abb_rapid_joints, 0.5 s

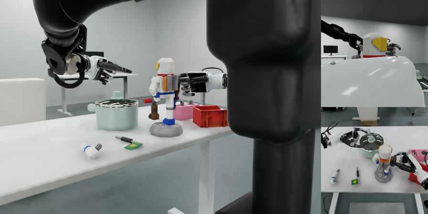R joints 23 -34 23 104 -56 -40 11, 378 -68 189, 22 91 34, 97 -24 0, 25, tips -67 133 179, -67 174 195, -65 125 142, -84 131 131, -103 137 119. L joints -64 34 -5 -56 37 -16 -33, 476 82 225, -26 -96 -1, 96 -26 8, 85, tips 36 90 193, 36 203 204, 45 124 155, 66 127 146, 87 134 139. Camera -271 556 254, 75 -64 -18, -65 -76 0
T_ROB_R: MoveAbsJ [23.4,-34.2,23.2,104.0,-56.0,-39.5,11.0], vmax, fine, tool0;
T_ROB_R: g_MoveTo 24.9;
T_ROB_R: Set_thumb [-67.0,133.1,179.3];
T_ROB_R: Set_index [-67.3,173.6,195.1];
T_ROB_R: Set_middle [-65.3,125.0,142.5];
T_ROB_R: Set_ring [-83.8,131.0,130.5];
T_ROB_R: Set_little [-102.5,137.3,119.5];
T_ROB_L: MoveAbsJ [-64.1,34.4,-5.4,-56.0,37.3,-15.9,-32.5], vmax, fine, tool0;
T_ROB_L: g_MoveTo 84.7;
T_ROB_L: Set_thumb [36.0,90.1,193.3];
T_ROB_L: Set_index [35.8,203.0,204.1];
T_ROB_L: Set_middle [45.5,124.3,154.6];
T_ROB_L: Set_ring [66.3,127.3,145.7];
T_ROB_L: Set_little [86.9,134.1,139.3];

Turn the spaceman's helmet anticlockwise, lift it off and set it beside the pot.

T_ROB_R: g_MoveTo 0.0;
T_ROB_R: Set_thumb [-67.1,132.3,179.7];
T_ROB_L: MoveAbsJ [-86.8,30.8,-1.6,-62.3,62.8,-25.9,-26.0], vmax, fine, tool0;
T_ROB_L: g_MoveTo 80.6;
T_ROB_L: Set_thumb [36.1,91.3,193.6];
T_ROB_L: Set_index [36.3,201.5,204.8];
